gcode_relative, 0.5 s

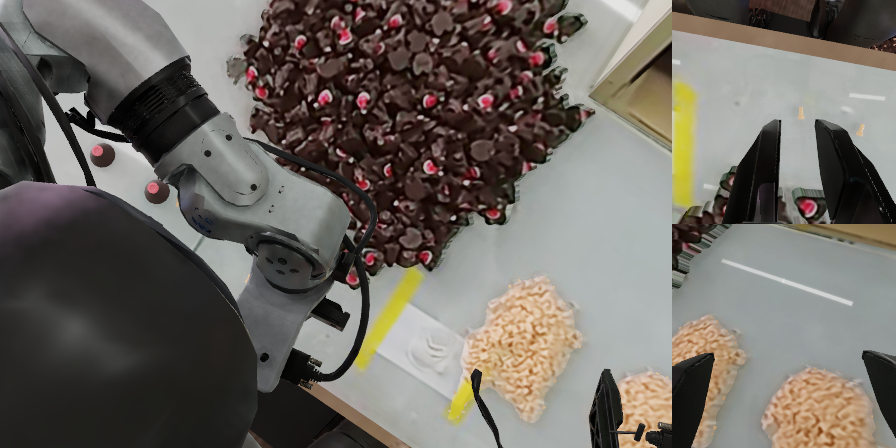R 242 -265 86, 72 35 -59, 40 -91 -5, 82. L 129 8 25, -25 -5 -97, -21 98 0, 19. Camera 120 -48 693, 13 10 -99, 60 -80 0

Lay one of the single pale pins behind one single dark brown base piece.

T2 G91 G1 X-0.7 Y0.5 Z-6.3 A0.0 B0.2 C0.1 S19.4
